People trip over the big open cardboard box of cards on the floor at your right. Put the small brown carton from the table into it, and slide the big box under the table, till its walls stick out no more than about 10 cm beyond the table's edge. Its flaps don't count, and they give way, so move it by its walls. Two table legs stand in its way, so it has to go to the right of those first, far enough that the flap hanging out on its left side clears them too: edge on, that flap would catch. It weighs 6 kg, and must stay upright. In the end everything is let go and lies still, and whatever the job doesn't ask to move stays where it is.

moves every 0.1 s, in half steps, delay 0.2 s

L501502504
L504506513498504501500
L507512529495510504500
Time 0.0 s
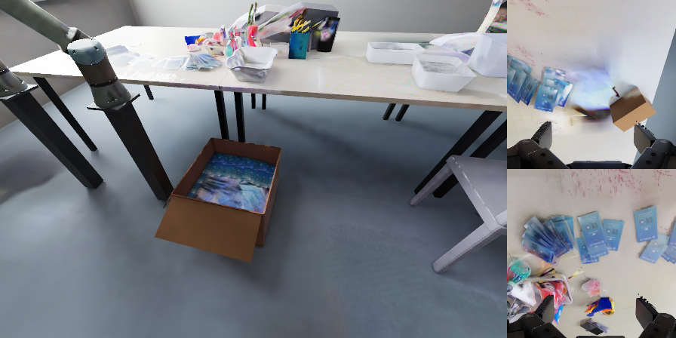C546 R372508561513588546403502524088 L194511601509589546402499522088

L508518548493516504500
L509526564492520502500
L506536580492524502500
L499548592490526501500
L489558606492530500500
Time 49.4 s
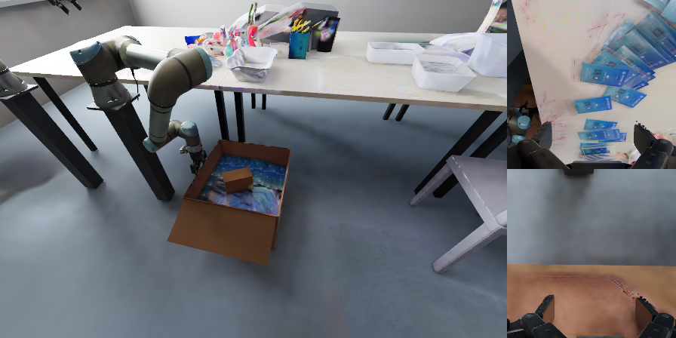C546 R419720459499600501528499596087 L262546595557582491515500599088

R522490491
R524490490
R525490492
R525490492
R525490492
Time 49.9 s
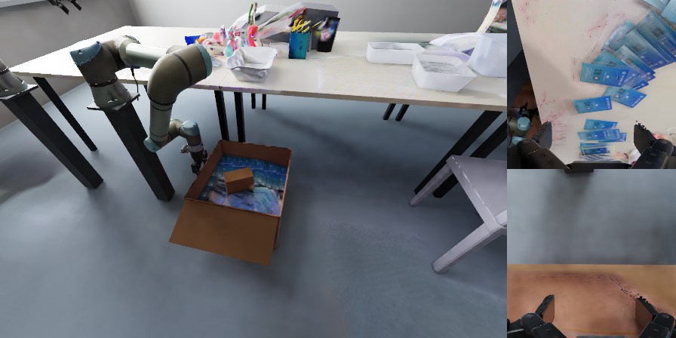C546 R421719459499600501527499596087 L262546595557582491515500599088

R524490490
R524490490
R524488490
R524488490
R524488490
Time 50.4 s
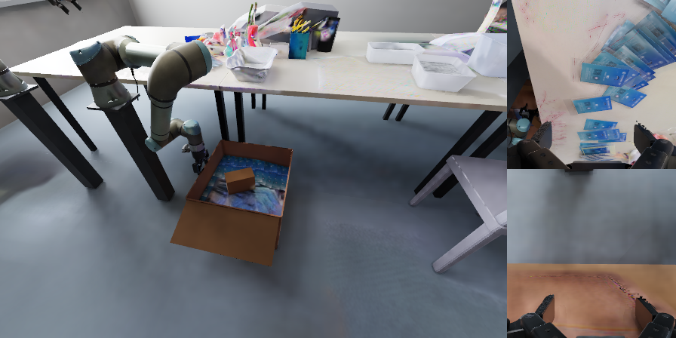C546 R423718458499600501527499596087 L262546595557582491515500599088

R524490490
R519488492
R511488495
R509490495
R509494495
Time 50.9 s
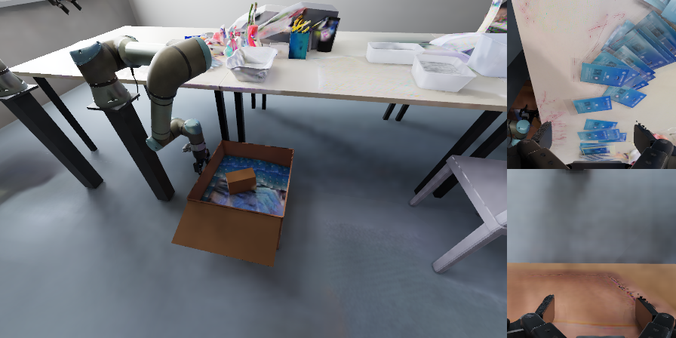C546 R425717458499600501527499596087 L262546595557582491515500599088

R507496496
R507496496
R507496496
R507498496
R507498496
R507496496
R508496498
R507498496
R508498498
R507498496
R508498498
R503508497495500489500
R499520498492500480500
R498528499492500473500
R494528502492500475500
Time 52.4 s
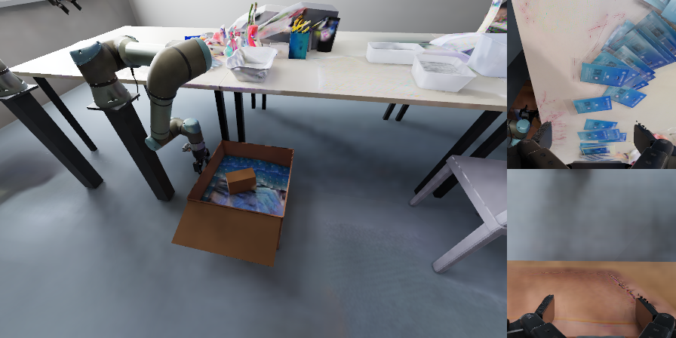C546 R425717458504600499527500596087 L262546595557582491515500599088

R492528502492500475500
R490528503492500475500
R492530502495500485500
R494532502498500494500
R498532501
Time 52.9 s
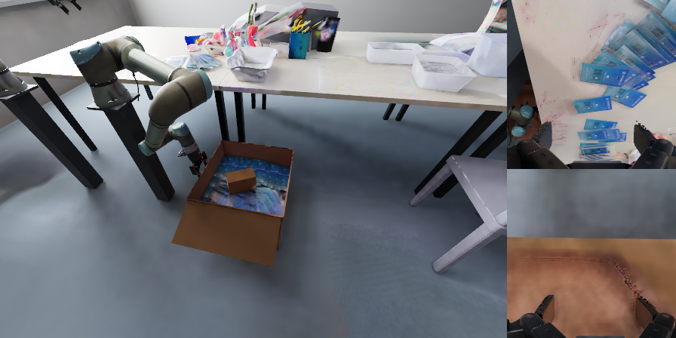C546 R423723458523597493527501596087 L262546595557582491515500599088

R496534501
R498532501
R498534499
R498522499
R498522499
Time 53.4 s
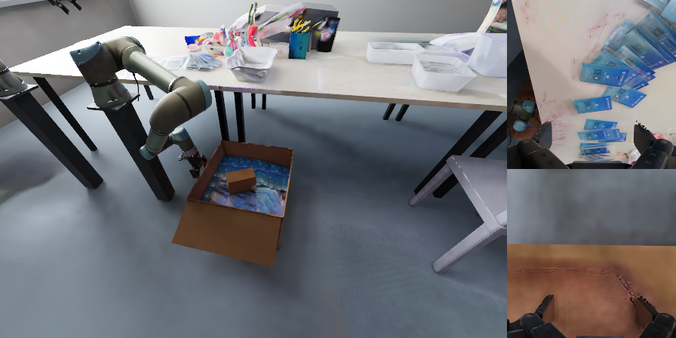C546 R423730458524597492527501596087 L262546595557582491515500599088

R498524501
R498534501
R496534501
R496532501
R496532501
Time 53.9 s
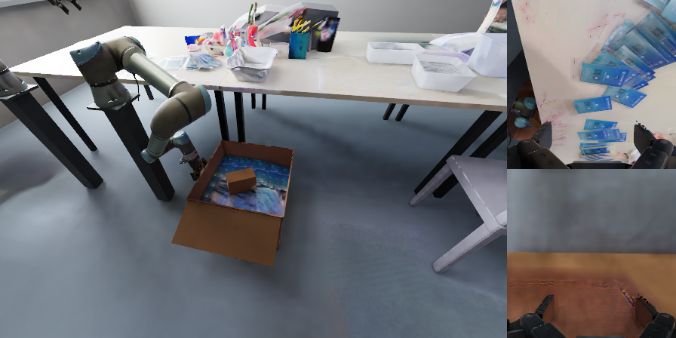C546 R422737458524597492527501596087 L262546595557582491515500599088

R498522501
R498522499
R498524499
R498534499
R498534501
